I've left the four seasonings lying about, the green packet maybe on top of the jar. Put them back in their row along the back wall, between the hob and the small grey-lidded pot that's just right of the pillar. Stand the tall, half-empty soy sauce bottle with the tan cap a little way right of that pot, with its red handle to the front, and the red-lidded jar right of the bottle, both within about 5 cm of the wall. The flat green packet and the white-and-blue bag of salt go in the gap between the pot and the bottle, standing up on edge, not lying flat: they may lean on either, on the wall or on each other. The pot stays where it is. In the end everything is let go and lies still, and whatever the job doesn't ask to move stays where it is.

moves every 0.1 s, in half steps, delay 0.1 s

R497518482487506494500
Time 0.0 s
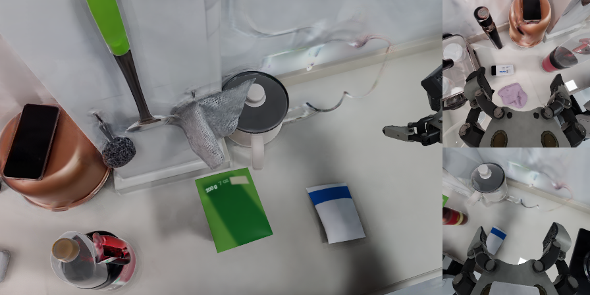C568 R587649332451561563579500561121e617653226 L381641252510560580599501487121e411648148

R494536462472512489500
R489542453469512486500e544462481
R491542454471512485500e553450482
R497548452468512482500
R492548452466512483500
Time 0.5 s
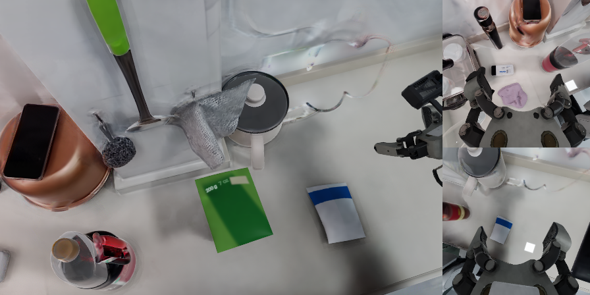C568 R586659321466580549587507549121e625645224 L381641252510560580599501487121e411648148

R489546455468510484500e543438505
R489548453468510484500e544428509
R491554454468512482500
R488556456468512484500
R483556460469512486500e515442535
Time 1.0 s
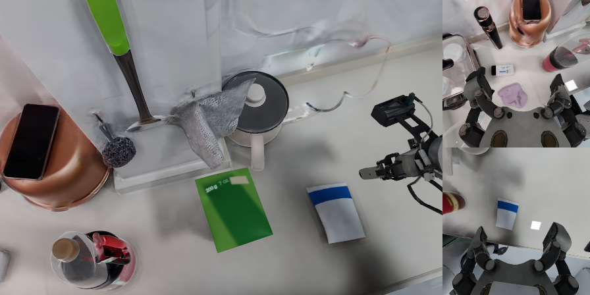C568 R582673309481595526593509536121e632632228 L381641252510560580599501487121e411648148

R483558461471512485500e508444544
R494534479482506487500
R491532482483506489500
R483548477477510489500e488480543
R483540478482508492500
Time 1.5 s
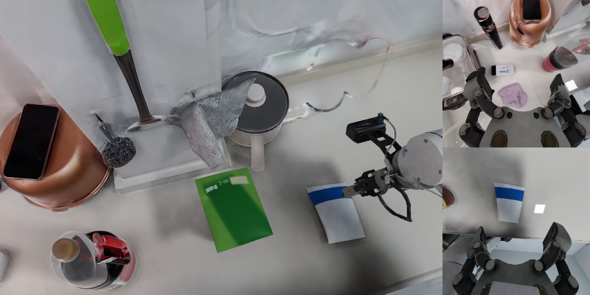C568 R577686300492600504596506526121e632625236 L381641252510560580599501487121e411648148

R486534486484508491500
R482542479480508493500
R482542479482508492500
R488520492492504495500
R491516493492502496500
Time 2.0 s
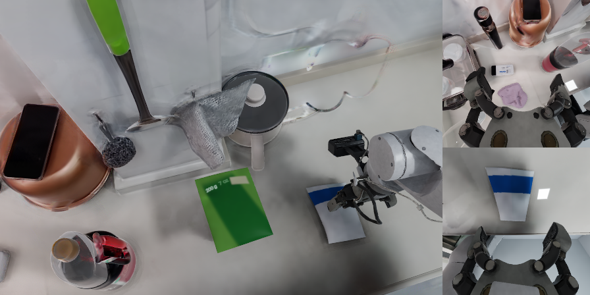C568 R574695296499600491598503519121e628623245 L381641252510560580599501487121e411648148

R490520491490504495500
R489522489490504495500
R491516493492504496500
R493514494493504498500
R494512496495502498500
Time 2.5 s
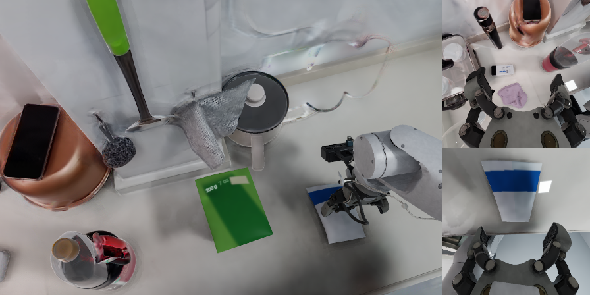C568 R572700293501599484599501516121e625622249 L381641252510560580599501487121e411648148

R496510495495502498500
R493510494
R494510496495502498500e493486515
R497508497e494480517
R501502504
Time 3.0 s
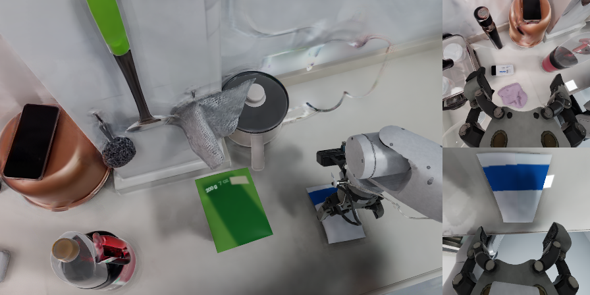C568 R571702292502598479599501514121e624622251 L381641252510560580599501487121e411648148

R501498504
hold
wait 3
R499524503
R497544503
R497538497
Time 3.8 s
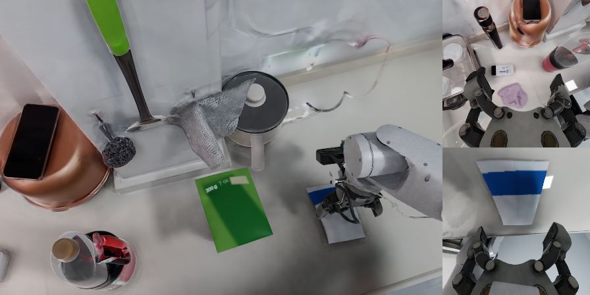C568 R571706293503598480599500514121e623621253 L381641252510560580599501487121e411648148

R498532494
R499530498e493496509
R499530496e492494512
R501514502
R499512503
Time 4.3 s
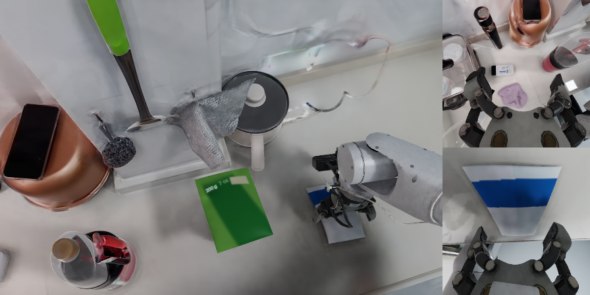C568 R571713292503598479599500514121e621622254 L381641252510560580599501487121e411648148

R498514501
R497516499
R497516497
R499516498e495494508
R499516498e495492508
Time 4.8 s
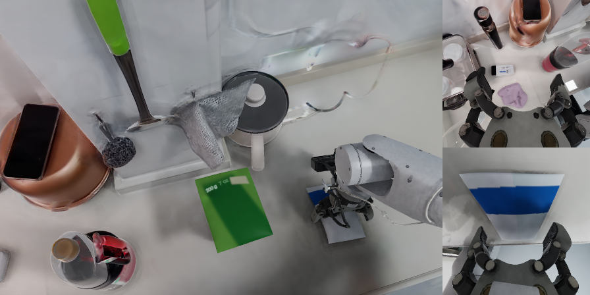C568 R571716293503598479599500514121e620623255 L381641252510560580599501487121e411648148

R501508502
R498502501500500500494
R498500501500500500494
R498500501500500500488
R498500501500500500488
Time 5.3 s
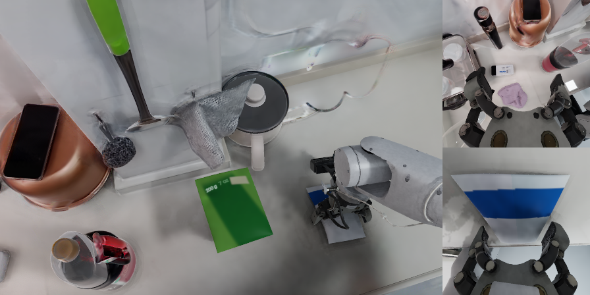C568 R571717292503598479599500514113e620622256 L381641252510560580599501487121e411648148

R498500501500498500488
R498500501500498500488
R500500500500500500488
R502502499500500500488
R504502499500500500488
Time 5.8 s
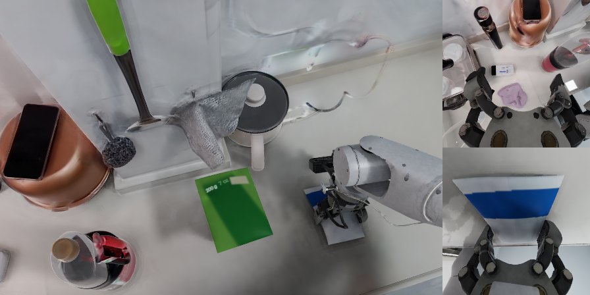C568 R570717293503598479599500514096e619622256 L381641252510560580599501487121e411648148

R504502499501500497488
R504504499501500497488
R506504498499500498488
R506504500499500498488
R506504500499500498488
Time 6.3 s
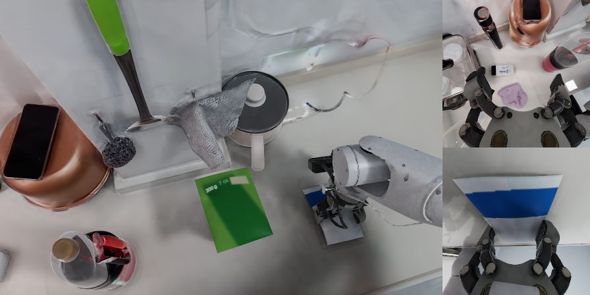C568 R570716293502598480599501514089e619622256 L381641252510560580599501487121e411648148

R506504500499500498494
R508504499499500498494
R508504499501500497494
R506504500501502497504
R506504500
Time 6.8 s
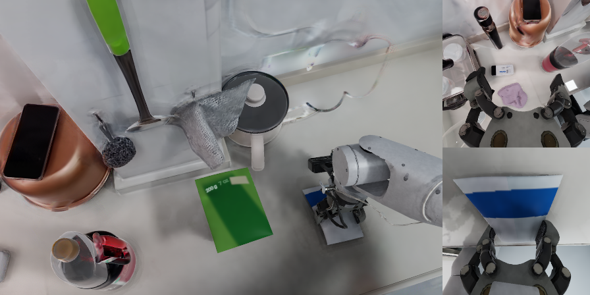C568 R570716293503598479599500515089e619622256 L381641252510560580599501487121e411648148

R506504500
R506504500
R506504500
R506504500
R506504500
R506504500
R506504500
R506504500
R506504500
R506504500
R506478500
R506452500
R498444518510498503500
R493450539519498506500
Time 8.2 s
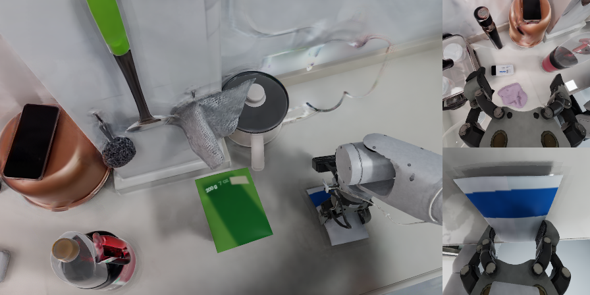C568 R571712292504598480599499514089e621620255 L381641252510560580599501487121e411648148

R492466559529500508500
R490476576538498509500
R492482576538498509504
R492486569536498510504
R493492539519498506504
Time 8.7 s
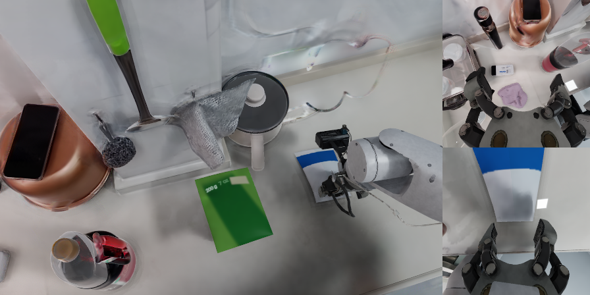C568 R570705311497599512599501516079e625617252 L381641252510560580599501487121e411648148

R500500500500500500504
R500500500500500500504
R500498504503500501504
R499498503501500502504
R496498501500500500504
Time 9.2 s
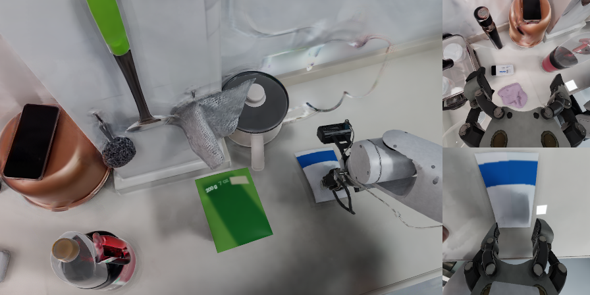C568 R570705312496599514599501516069e625617251 L381641252510560580599501487121e411648148

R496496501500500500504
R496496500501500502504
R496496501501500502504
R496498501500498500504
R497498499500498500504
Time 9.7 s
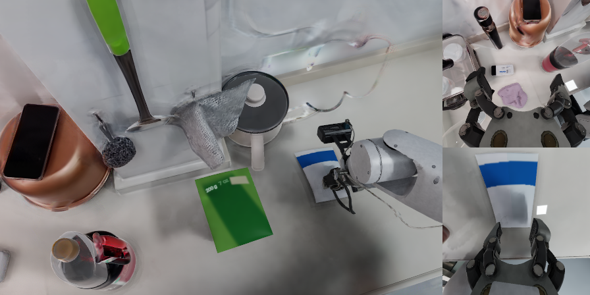C568 R570705312496599514599501515060e625617251 L381641252510560580599501487121e411648148

R498498501500500500504
R500500500500500500504
R500500500500500500504
R500500500500500500504
R500500500500500500504
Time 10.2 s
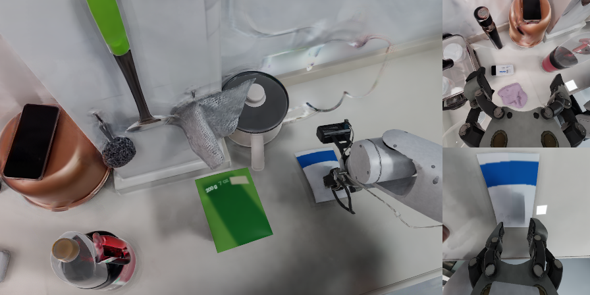C568 R570705312496599514599501516048e625617251 L381641252510560580599501487121e411648148

R500500500500500500504
R500500500500500500504
R500500500500500500504
R500500500500500500504
R500500500500500500504
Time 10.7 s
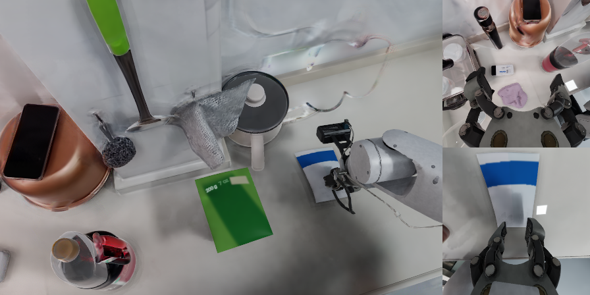C568 R570705312496599514599501516038e625617251 L381641252510560580599501487121e411648148

R500500500500500500504
R500500500500500500504
R500500500500500500504
R500500500500500500504
R500500500500500500504
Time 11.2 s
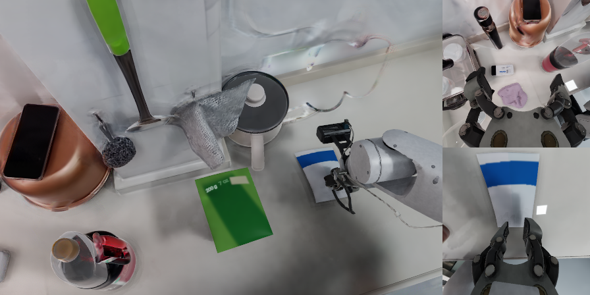C568 R570705312496599514599501516028e625617251 L381641252510560580599501487121e411648148

R500500500500500500504
R500500500500500500504
R500500500500500500504
R500500500500500500504
R500500500500500500504
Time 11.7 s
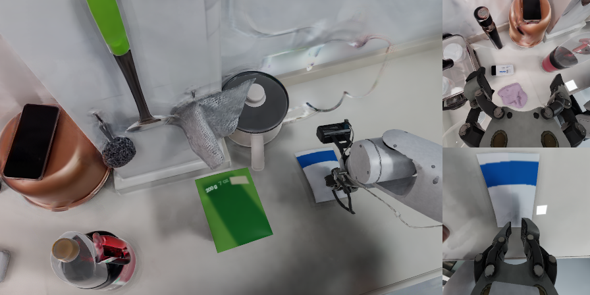C568 R570705312496599514599501516018e625617251 L381641252510560580599501487121e411648148

R500500500500500500504
R500500500500500500504
R500500500500500500504
R500500500500500500504
R500500500500500500504
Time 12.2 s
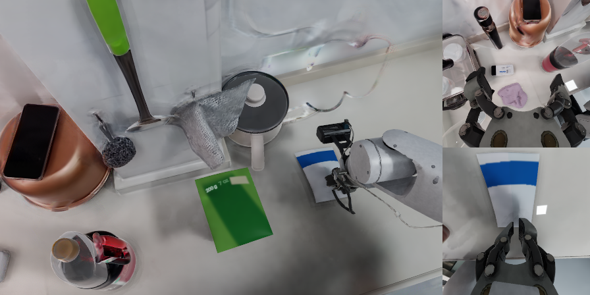C568 R570705312496599514599501516007e625617251 L381641252510560580599501487121e411648148

R500500500500500500504
R500500500500500500504
R500500500500500500504
R500500500500500500504
hold
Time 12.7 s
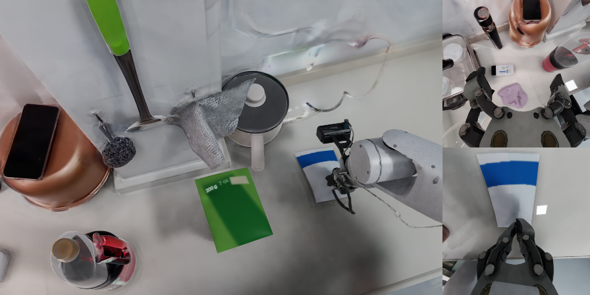C568 R570705312496599514599501516000e625618252 L381641252510560580599501487121e411648148

hold
R495498504496500500530
R492494507490500497530
R489492511489500498540
R487490511489500498535
R492494507493500498523
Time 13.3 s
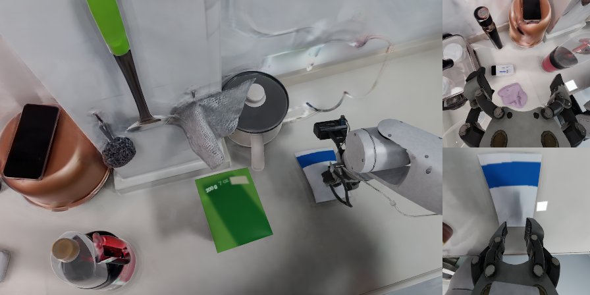C568 R568704313498600506599501515052e622618255 L381641252510560580599501487121e411648148

R493496509496498500539
R494496507491498499532
R494496507493500498519
R493494509493500498534
R492494507490500497531
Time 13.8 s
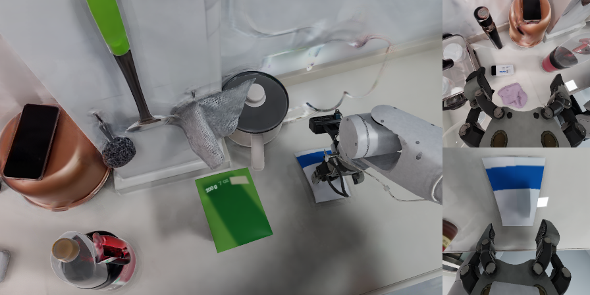C568 R567703314499600499599501516101e618618259 L381641252510560580599501487121e411648148

R493494509493500498519
R495498504
Re500490504
Re501490502
hold
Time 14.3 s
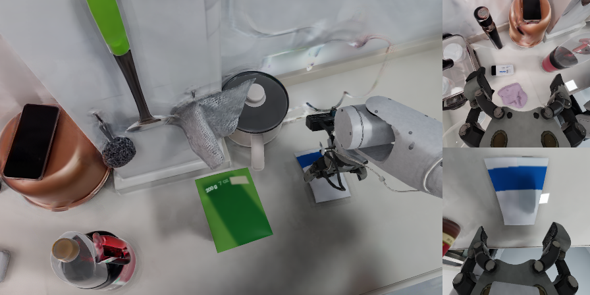C568 R566702315500600496599501516120e616617261 L381641252510560580599501487121e411648148

hold
hold
hold
hold
hold
hold
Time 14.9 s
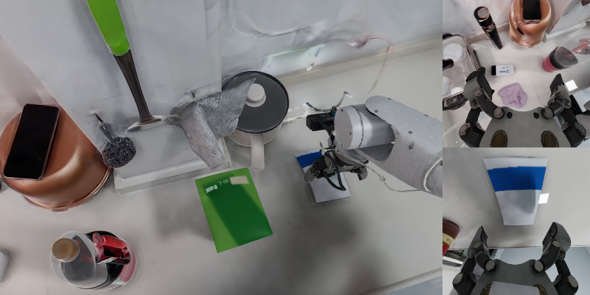C568 R566702315500600496599501516120e615617261 L381641252510560580599501487121e411648148

R501524504502496499500
R504544505
R506538498
R503532497497498499500
R500530500
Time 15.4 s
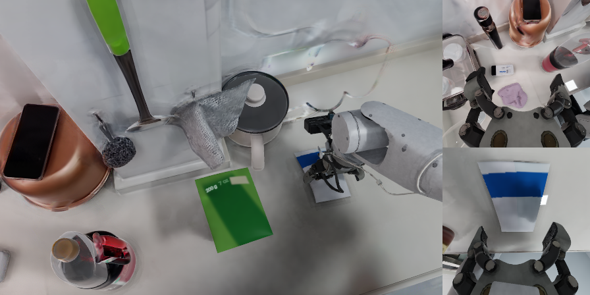C568 R566708317500600497598501518120e614619262 L381641252510560580599501487121e411648148

R501532497
R500520496
R500516496
R501516497
R501518497
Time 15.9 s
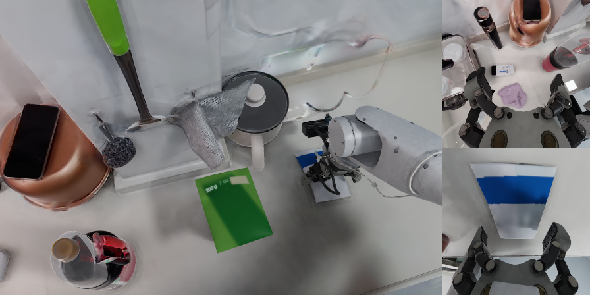C568 R567713317500600497598501518120e613621262 L381641252510560580599501487121e411648148

R501516497
R500516496
R500516496
R500512496
R501506497500500500494
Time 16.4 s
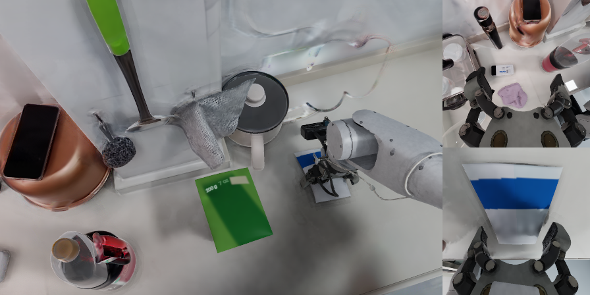C568 R567717317500600497598500518120e612623263 L381641252510560580599501487121e411648148

R499504498500500500494
R501502497500500500488
R501502497500500500488
R501502497500500500488
R499500498500500500488
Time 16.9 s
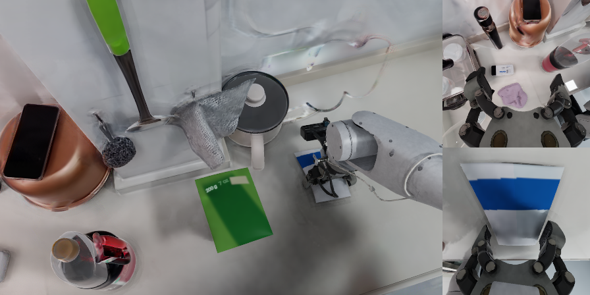C568 R567717316500600497598500518102e612623262 L381641252510560580599501487121e411648148

R500500500500500500488
R502500499500500500488
R502502499500500500488
R502502499500500500488
R499502498500500500488
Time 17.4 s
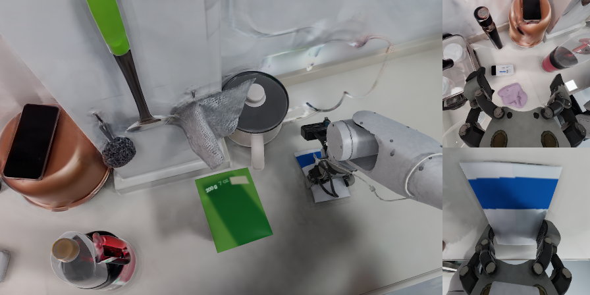C568 R567717317500600497598501518091e612623262 L381641252510560580599501487121e411648148

R499504498500500500488
R499504498499500498488
R499504498497498499488
R499504496498498501488
R501504497500500500504
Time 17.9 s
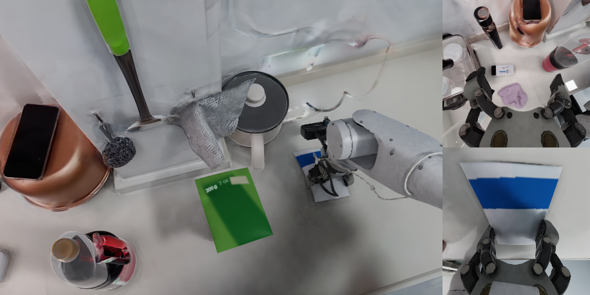C568 R567716317500600496598501518087e612623263 L381641252510560580599501487121e411648148

R501504497
R501504497
R501504497
R501504497
R501504497
R501504497
R501504497
R501504497
R501504497
R501504497
R501504497
R501504497
R501504497
R501504497
R501504497
R501498497
R501492497
R501488497
R500484500
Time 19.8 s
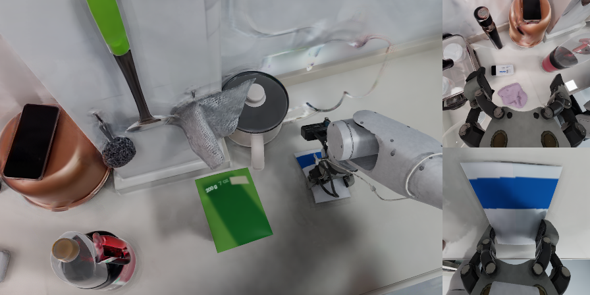C568 R567716316500600496598501518087e612622262 L381641252510560580599501487121e411648148

R500486504
R500492504
R500494504
R500496504
R499496503
R499496503
R499496503
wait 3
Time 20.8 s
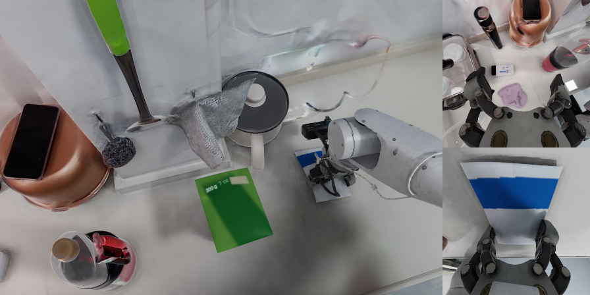C568 R567714316500600496598501518087e613622262 L381641252510560580599501487121e411648148

hold
R500494523516500503500
R500488547530498506500
R503486552534498506500
R504486550532500505500
R502486551533500507500
R503488552534500506500
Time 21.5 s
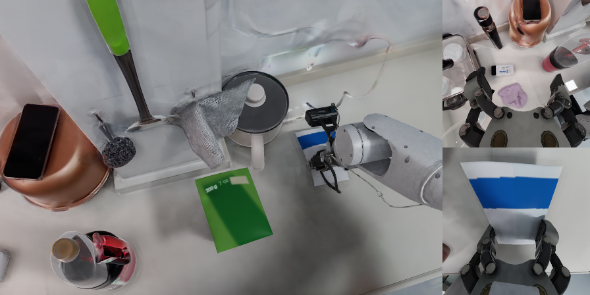C568 R566710331494596527598500519087e617621258 L381641252510560580599501487121e411648148

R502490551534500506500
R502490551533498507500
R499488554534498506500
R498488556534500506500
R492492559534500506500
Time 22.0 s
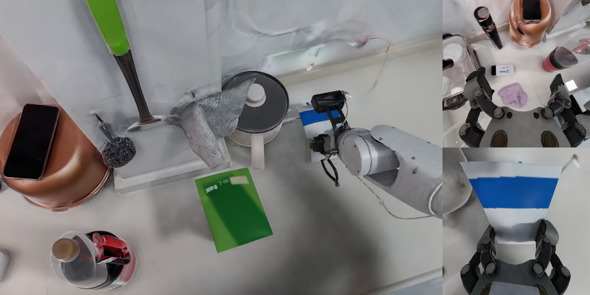C568 R566706346489582556598500520087e619624255 L381641252510560580599501487121e411648148

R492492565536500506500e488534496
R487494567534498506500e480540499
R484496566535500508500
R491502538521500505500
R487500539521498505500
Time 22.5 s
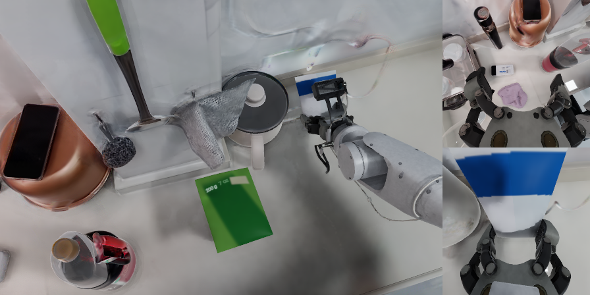C568 R564703361485562577598499520087e616630255 L381641252510560580599501487121e411648148

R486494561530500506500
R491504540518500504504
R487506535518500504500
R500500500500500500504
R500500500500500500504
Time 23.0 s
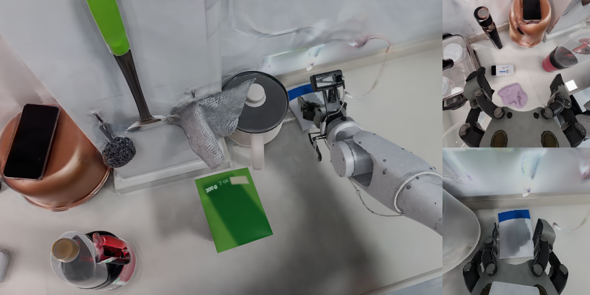C568 R562700372483546587598499520076e610635257 L381641252510560580599501487121e411648148

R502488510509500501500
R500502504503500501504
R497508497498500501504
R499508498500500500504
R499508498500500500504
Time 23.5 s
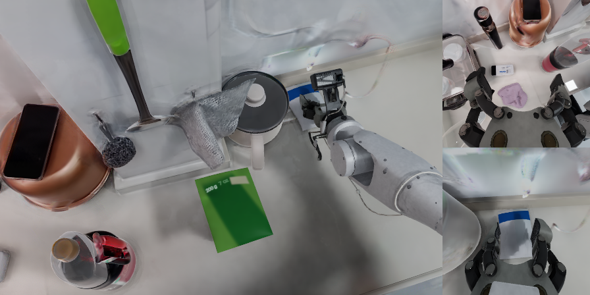C568 R562699373483544588598499520065e610635257 L381641252510560580599501487121e411648148

R500508496497500499504
R499504496497498499504
R499502498500500500504
R500500500500500500504
R500502500500500500504
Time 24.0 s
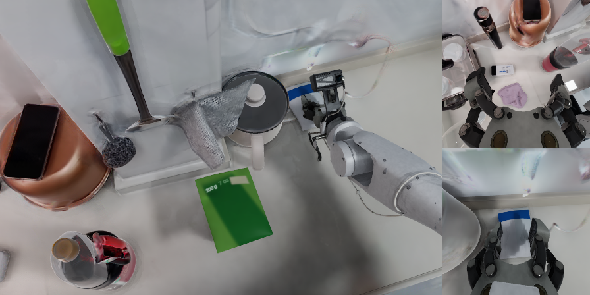C568 R562699373483545588598499520056e610635257 L381641252510560580599501487121e411648148

R500502500500500500504
R500500500500500500504
R500500500500500500504
R500500500500500500504
R500500500500500500504
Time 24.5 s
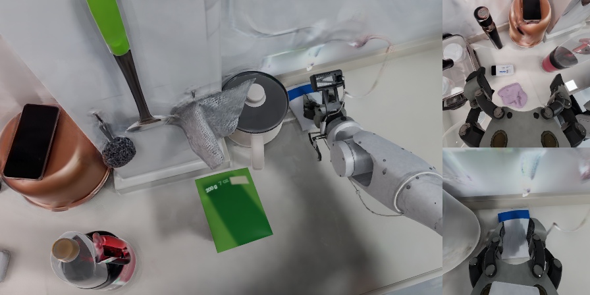C568 R562699373483545588598499520046e610635257 L381641252510560580599501487121e411648148

R500500500500500500504
R500500500500500500504
R500500500500500500504
R500500500500500500504
R500500500500500500504
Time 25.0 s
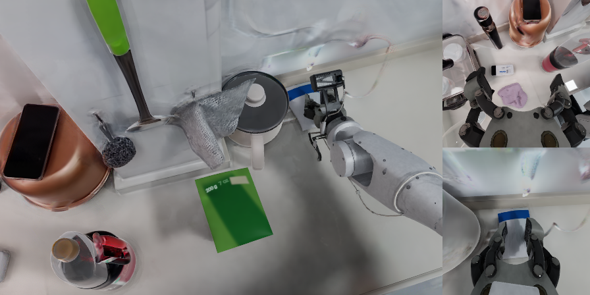C568 R562699373483545588598499520034e610635257 L381641252510560580599501487121e411648148

R500500500500500500504
R500500500500500500504
R500500500500500500504
R500500500500500500504
R500500500500500500504
